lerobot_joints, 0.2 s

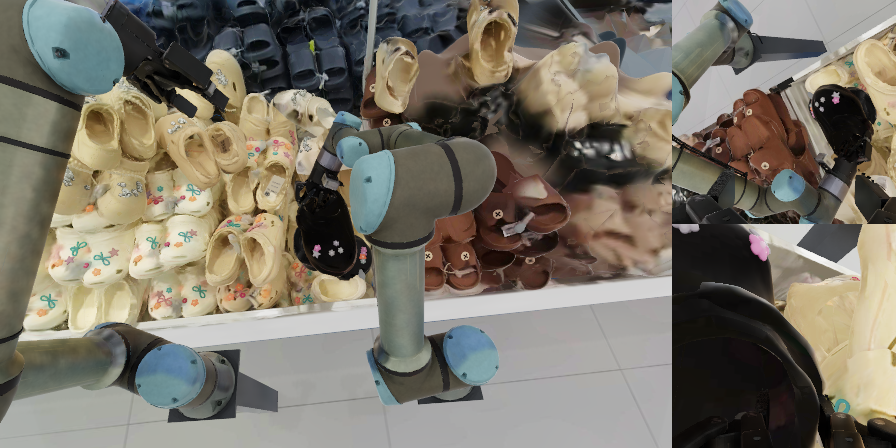R joints 98 -59 97 -102 -59 -4, 473 39 965, -45 47 -76, 3 86 51, 36. L joints 68 -105 76 -73 -123 0, 345 152 1497, -4 -56 -83, 42 74 -52, 88. Camera -106 -26 1891, 50 -3 -87, -6 -100 -1
{"right_j1.pos": 98.1, "right_j2.pos": -58.6, "right_j3.pos": 96.7, "right_j4.pos": -102.4, "right_j5.pos": -58.7, "right_j6.pos": -4.4, "right_grip.pos": 42, "left_j1.pos": 67.7, "left_j2.pos": -105.1, "left_j3.pos": 75.7, "left_j4.pos": -73.3, "left_j5.pos": -122.5, "left_j6.pos": 0.3, "left_grip.pos": 100}

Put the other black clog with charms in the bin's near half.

{"right_j1.pos": 98.1, "right_j2.pos": -58.6, "right_j3.pos": 96.7, "right_j4.pos": -102.4, "right_j5.pos": -58.7, "right_j6.pos": -4.4, "right_grip.pos": 69, "left_j1.pos": 67.7, "left_j2.pos": -105.1, "left_j3.pos": 75.7, "left_j4.pos": -73.3, "left_j5.pos": -122.5, "left_j6.pos": 0.3, "left_grip.pos": 100}
